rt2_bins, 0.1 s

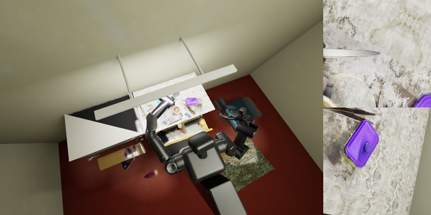R 264 -441 216, 74 31 -60, 40 -92 1, 103. L 531 -25 82, 17 -31 -94, -89 -47 -1, 11. Camera 180 234 1223, 28 -10 -95, -32 -95 0

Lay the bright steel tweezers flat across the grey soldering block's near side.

0 128 128 128 128 128 128 0 121 129 130 128 124 119 255
